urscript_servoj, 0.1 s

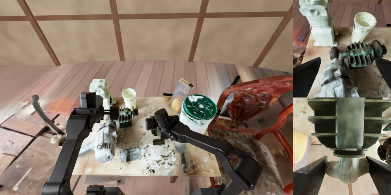R joints 42 99 66 -8 22 -156, 392 -8 148, 77 20 -61, -19 98 8, 56. L joints 0 71 73 -44 0 0, 356 282 274, 74 0 -67, 1 -100 1, 86. Camera -69 48 829, 68 2 -73, 1 -100 -2
servoj([0.7389, 1.7346, 1.1606, -0.1455, 0.3793, -2.7237]) # right
rq_move(88) # right
servoj([0.0018, 1.2398, 1.2721, -0.7614, 0.0071, -0.0080]) # left
rq_move(0) # left

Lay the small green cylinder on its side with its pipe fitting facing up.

servoj([0.7404, 1.7171, 0.9785, 0.1683, 0.3905, -2.8660]) # right
rq_move(205) # right
